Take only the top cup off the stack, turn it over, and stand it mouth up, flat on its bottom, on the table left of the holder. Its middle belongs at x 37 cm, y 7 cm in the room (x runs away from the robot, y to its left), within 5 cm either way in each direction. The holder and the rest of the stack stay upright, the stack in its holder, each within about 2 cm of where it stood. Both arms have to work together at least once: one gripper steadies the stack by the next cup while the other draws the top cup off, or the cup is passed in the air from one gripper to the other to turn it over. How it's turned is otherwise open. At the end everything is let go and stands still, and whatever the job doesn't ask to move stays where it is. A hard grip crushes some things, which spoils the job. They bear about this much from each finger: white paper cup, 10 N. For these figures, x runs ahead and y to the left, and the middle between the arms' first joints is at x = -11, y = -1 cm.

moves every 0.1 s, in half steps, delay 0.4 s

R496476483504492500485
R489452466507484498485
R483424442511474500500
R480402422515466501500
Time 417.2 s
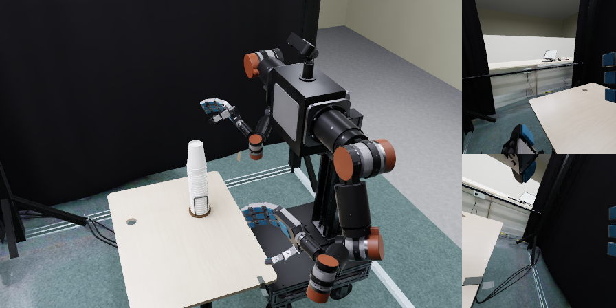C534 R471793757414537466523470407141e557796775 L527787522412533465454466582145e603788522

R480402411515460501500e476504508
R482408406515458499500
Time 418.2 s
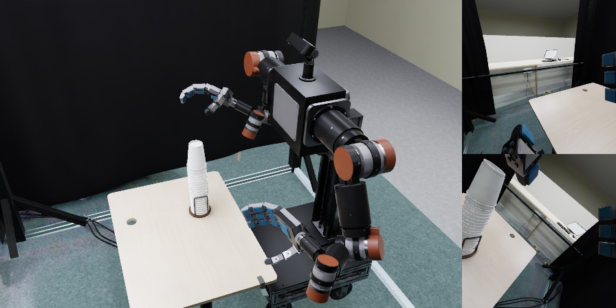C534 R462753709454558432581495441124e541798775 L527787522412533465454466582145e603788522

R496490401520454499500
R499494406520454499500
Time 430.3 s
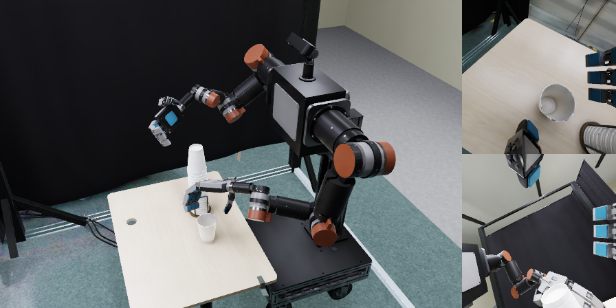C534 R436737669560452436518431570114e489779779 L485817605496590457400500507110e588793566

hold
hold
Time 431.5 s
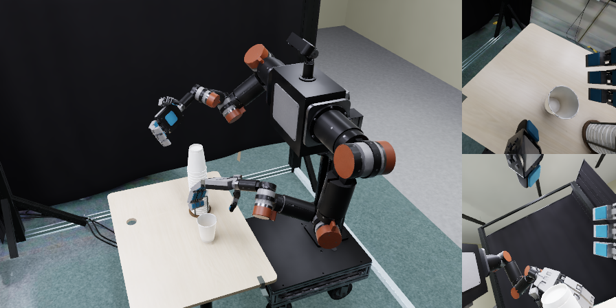C534 R436737669560452436518431570114e489779779 L489814603496590457400499507110e591794564

done
